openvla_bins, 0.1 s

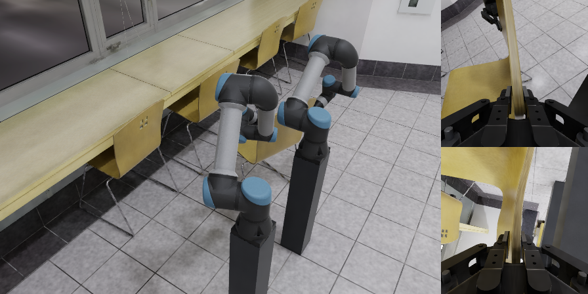R 515 -163 2371, -68 68 -26, 72 59 -36, 14. L 245 -115 2112, 55 24 80, 42 74 -52, 13. Camera 1249, 0 -78 -62

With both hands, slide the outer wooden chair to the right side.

125 130 125 128 127 127 0 125 130 125 128 128 128 1
